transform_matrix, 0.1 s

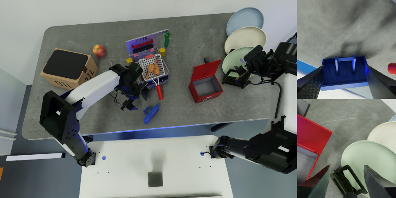R 347 -402 218, 68 11 -72, 51 -78 36, 46. L 235 47 86, -18 -31 -94, 72 -69 9, 57. Camera -38 14 801, 38 -1 -92, -5 -100 -2
right matrix: 0.523 0.515 0.680 0.347 0.618 -0.778 0.114 -0.402 0.588 0.360 -0.725 0.218; gripper: 0.046
left matrix: 0.673 0.718 -0.176 0.235 0.656 -0.690 -0.306 0.047 -0.341 0.090 -0.936 0.086; gripper: 0.057

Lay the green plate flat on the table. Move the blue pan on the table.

right matrix: 0.476 0.613 0.630 0.372 0.797 -0.604 -0.014 -0.436 0.372 0.509 -0.776 0.224; gripper: 0.035
left matrix: 0.609 0.747 -0.266 0.233 0.686 -0.664 -0.297 0.041 -0.399 -0.001 -0.917 0.088; gripper: 0.056
